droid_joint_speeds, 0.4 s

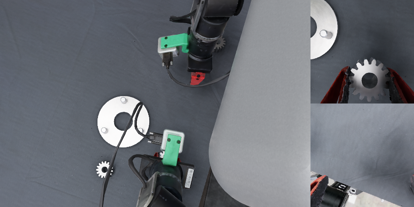R joints 17 134 -22 -30 -88 96, 201 -159 116, 3 22 -98, 25 -95 -21, 90. L joints -9 146 -28 42 85 -29, 201 67 95, 4 -39 -92, -99 -10 0, 42. Camera 223 87 779, 6 -20 -98, -96 -29 0

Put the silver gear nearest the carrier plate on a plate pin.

[0.00, 0.00, 0.00, 0.00, 0.00, 0.00, 0.01, 0.01, -0.01, 0.00, 0.00, -0.01, 0.01, 0.72]
